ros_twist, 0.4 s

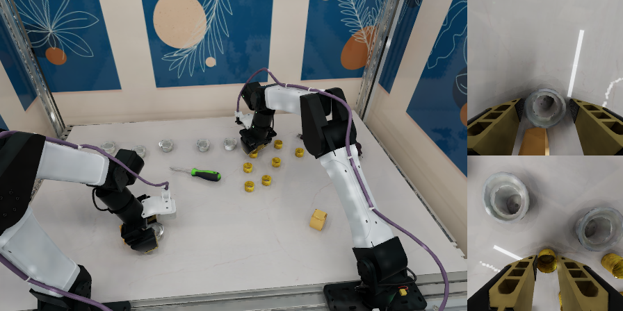R 511 -118 24, 23 12 -97, 47 -88 0, 26. L 207 180 17, 3 -34 -94, -99 -15 2, 67. Camera -297 19 676, 77 -7 -64, -9 -100 0

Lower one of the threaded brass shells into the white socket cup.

right_twist: {linear: {x: 0.001, y: 0.011, z: 0.084}, angular: {x: 0.02, y: -0.11, z: 0.04}}
right_gripper: {position: 0.022}
left_twist: {linear: {x: 0.051, y: 0.001, z: 0.092}, angular: {x: -0.07, y: -0.20, z: 0.22}}
left_gripper: {position: 0.068}
